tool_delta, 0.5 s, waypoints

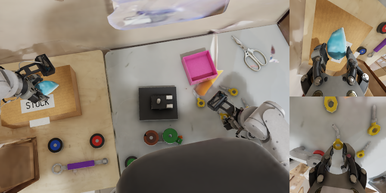R 313 1057 169, -18 97 18, 70 0 72, 28. L -363 949 248, 21 97 15, 59 0 -81, 56. Camera 1088, 0 97 23, 100 0 0

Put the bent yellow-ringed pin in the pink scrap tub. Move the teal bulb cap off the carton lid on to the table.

R641540491495501520472 L651534554500499497460
